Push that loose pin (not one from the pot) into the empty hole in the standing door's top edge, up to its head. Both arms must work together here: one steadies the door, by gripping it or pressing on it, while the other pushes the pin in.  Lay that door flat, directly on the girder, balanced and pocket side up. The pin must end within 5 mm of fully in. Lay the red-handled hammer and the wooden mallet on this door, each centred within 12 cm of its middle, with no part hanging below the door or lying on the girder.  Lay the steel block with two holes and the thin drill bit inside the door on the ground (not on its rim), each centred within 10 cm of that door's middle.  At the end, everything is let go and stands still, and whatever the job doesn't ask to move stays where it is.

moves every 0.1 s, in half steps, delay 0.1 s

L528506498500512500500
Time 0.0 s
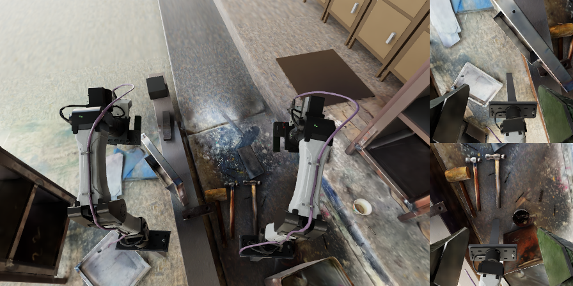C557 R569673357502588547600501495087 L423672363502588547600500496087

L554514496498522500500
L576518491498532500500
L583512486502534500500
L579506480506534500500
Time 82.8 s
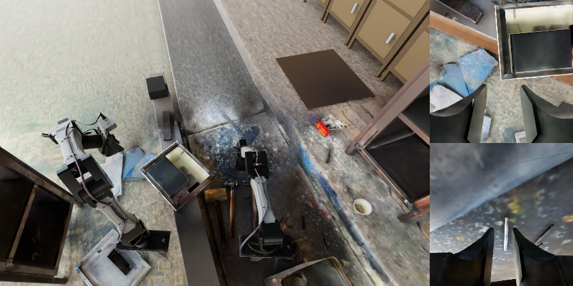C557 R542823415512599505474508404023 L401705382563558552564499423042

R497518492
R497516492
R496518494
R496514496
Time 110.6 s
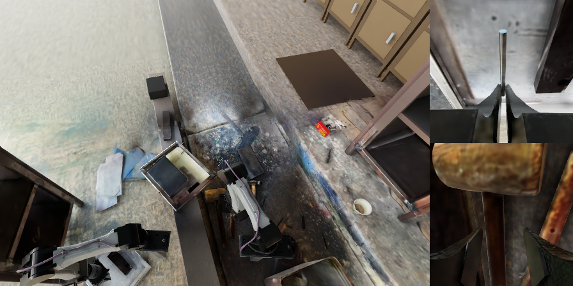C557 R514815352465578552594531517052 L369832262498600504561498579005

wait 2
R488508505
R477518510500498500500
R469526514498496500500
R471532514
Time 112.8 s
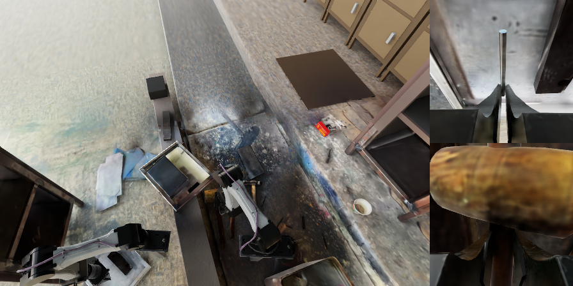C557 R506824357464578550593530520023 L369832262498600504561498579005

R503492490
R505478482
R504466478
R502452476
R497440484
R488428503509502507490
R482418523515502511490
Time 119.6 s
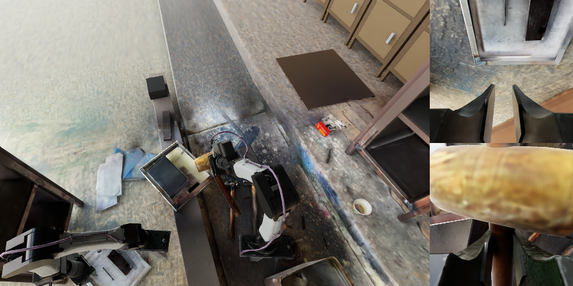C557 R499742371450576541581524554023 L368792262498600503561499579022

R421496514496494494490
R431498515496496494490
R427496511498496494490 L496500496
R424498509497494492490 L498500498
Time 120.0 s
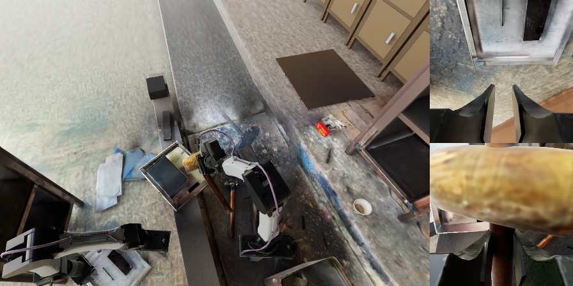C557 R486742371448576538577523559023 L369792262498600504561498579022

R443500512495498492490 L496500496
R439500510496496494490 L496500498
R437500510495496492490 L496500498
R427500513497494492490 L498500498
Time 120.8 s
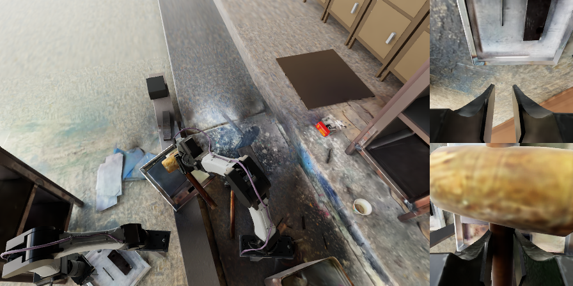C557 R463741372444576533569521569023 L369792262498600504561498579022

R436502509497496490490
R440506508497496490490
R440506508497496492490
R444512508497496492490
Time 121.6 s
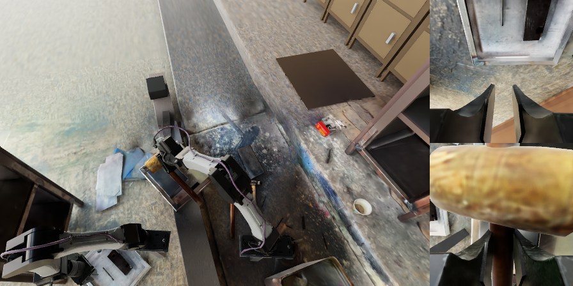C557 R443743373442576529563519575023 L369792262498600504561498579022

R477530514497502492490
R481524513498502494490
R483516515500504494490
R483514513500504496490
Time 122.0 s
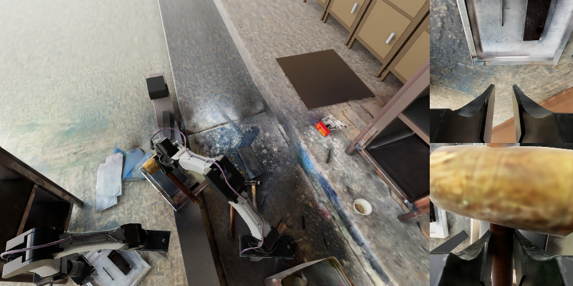C557 R440748374443578528563519575023 L369792262498600504561498579022

R483512513
R483514511
R481516511
R483510511
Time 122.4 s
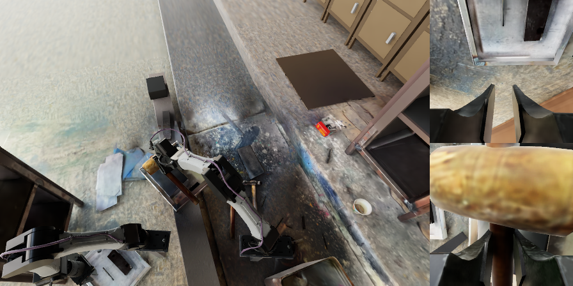C557 R439750375444578528563519575023 L369792262498600504561498579022

R485504509
R489500509
R489496511
R489498511
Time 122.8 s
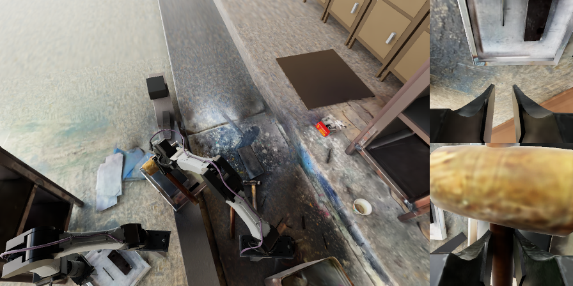C557 R438751375444578527563519576023 L369792262498600504561498579022

R489498511
R490498507
hold
hold
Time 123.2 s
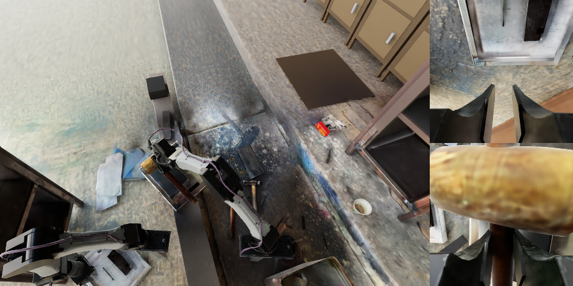C557 R436750376444578529564518575023 L368792262498600504561498579022

R504504498
R504504500
hold
hold
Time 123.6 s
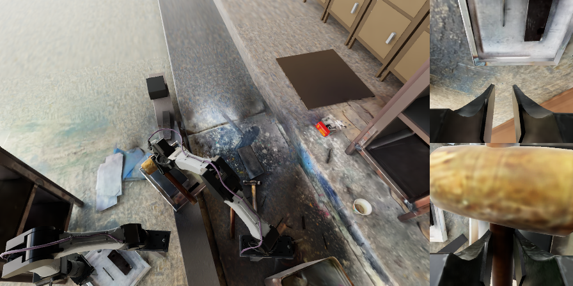C557 R437751376445579528564518574023 L368792262497600504561499579022

R498496502
R498496504
R496510500
R496526498502498500490
R496534498
R496538498
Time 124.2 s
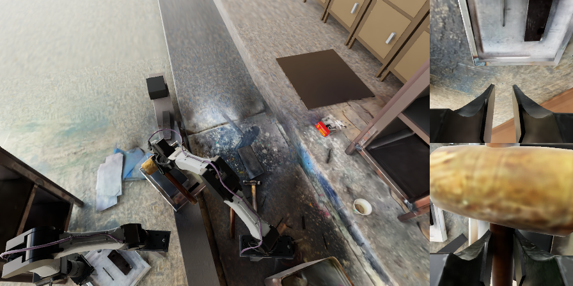C557 R437752376446579528564518574023 L368792262497600504561499579022

R492532499
R492524501504496504490
R492516503504496506490
R494514500504496504490
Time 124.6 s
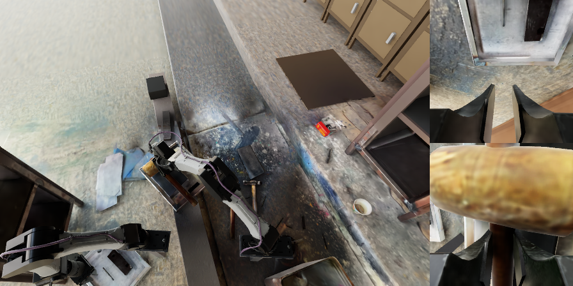C557 R437756375447580527565518574023 L368792262497600504561499579022

R496512500504498504522
R498512500504498504522
R498512498504498502519
R511522489
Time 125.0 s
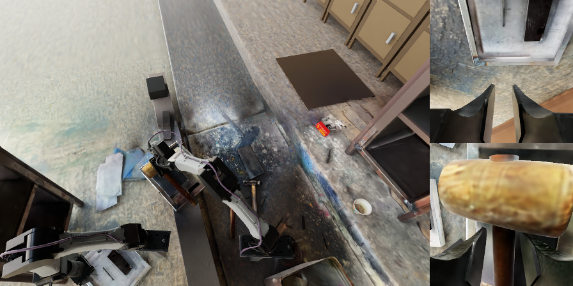C557 R435755377444577529564518575043 L368792262497600504561499579022

R511524489
R511522489
R511522489
R527504482
R540482475
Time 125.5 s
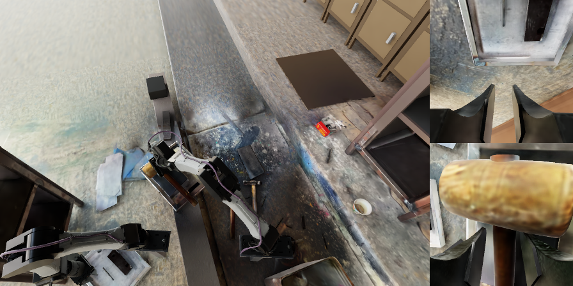C557 R435756377443577530564518575043 L368792262497600504561499579022

R556458470498500494500
R555422478
R557420490502504502500
R564438493
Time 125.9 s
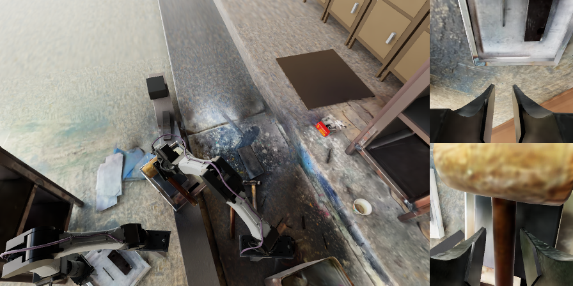C557 R441753371445578528564518575043 L368792262497600504561499579022

R574470495498508496500
R586492498495512492500
R588500500495514492500
R586496502496516494500
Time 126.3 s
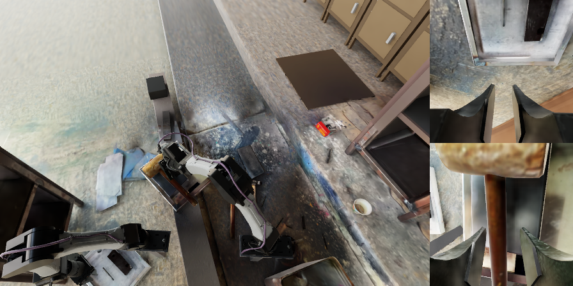C557 R450749370446578530566518573043 L368792262497600504561499579022

R587492506498518496500
R587490508500518498500
R591492508500520498500
R593494505498522496500
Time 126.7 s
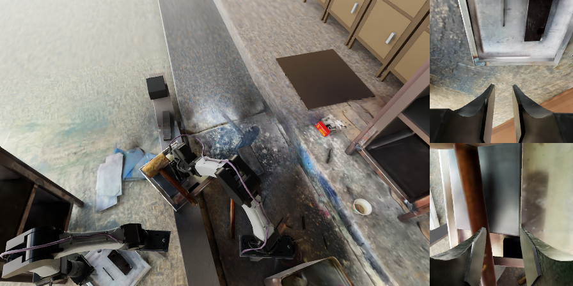C557 R462751369449579533571517569043 L368792262497600504561499579022

R597496505498524496500
R601498505498524496500
R604500503498524496500
R606500503498526496500
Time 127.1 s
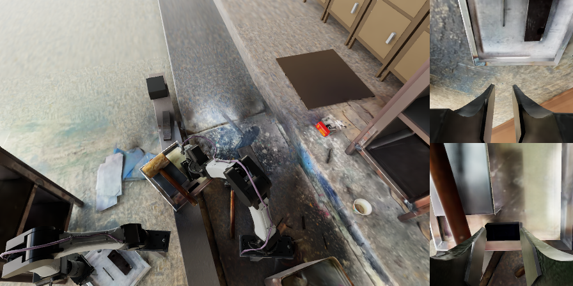C557 R476752370453580537577517562043 L368792262497600504561499579022

R580498502498520496500
R578498502496520496500
R584500500496520496500
R586504496496520494500
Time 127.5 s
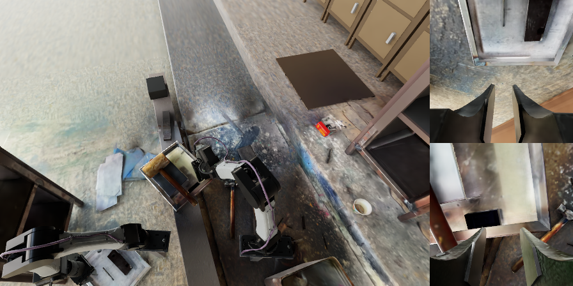C557 R487753371457580542582516555043 L368792262497600504561499579022

R592504494496520494500
R592506494496520494500
R596506493496520494500
R600508493496520494500
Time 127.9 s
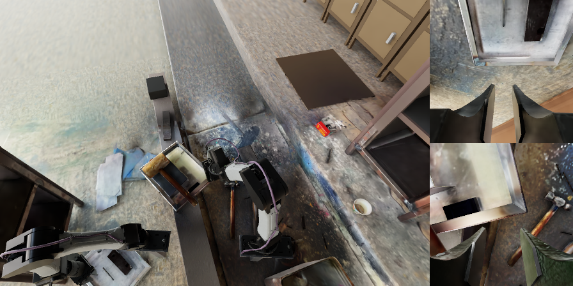C557 R500754371462581545587516546043 L368792262497600504561499579022

R600508493496518494500
R589508490496516494500
R589512488494516494500
R589518484494516494500
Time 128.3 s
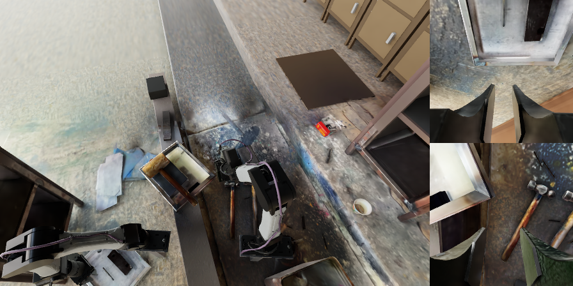C557 R514756371468581549592514536043 L368792262497600504561499579022

R583520482494514494500
R574534475494518494500
R566546473494518496500
R562554472494520496500
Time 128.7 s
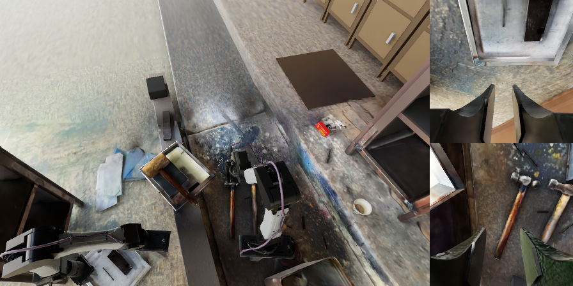C557 R526759370474582551595513527043 L368792262497600504561499579022

R550568470492522497500
R538584463490524495500
R523590460490524495500
R515584463492524495500
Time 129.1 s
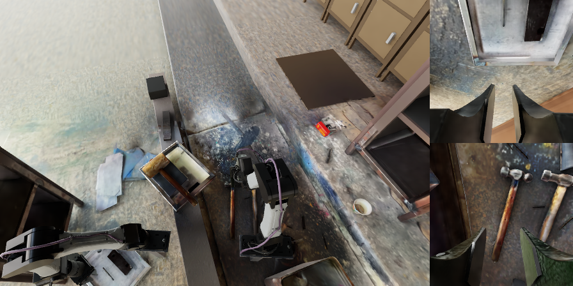C557 R532768367479583553597512519043 L368792262497600504561499579022

R508574469494522496500
R500568472496520496500
R502566472494520496500
R504566468494520496500
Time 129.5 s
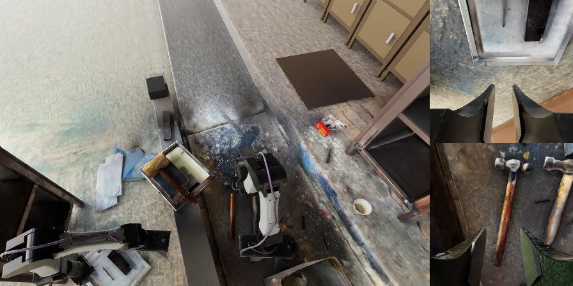C557 R531779364484583553599511511043 L368792262497600504561499579022

R506566468492520495500
R508568465492520495500
R510568465492520495500
R510566471492518495500
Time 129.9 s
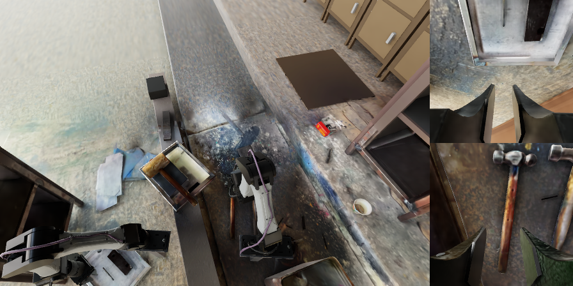C557 R529788361488583554599511506043 L368792262497600504561499579022

R508564477494518494500
R507564483496516496500
R507566483496514496500
R511568481494514496500
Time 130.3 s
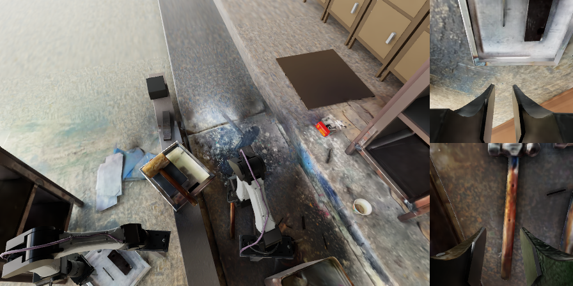C557 R529797359491584554599510501043 L368792262497600504561499579022

R513566483494512494500
R513560485494508494500
R515554483492508495500
R517546481492506495500
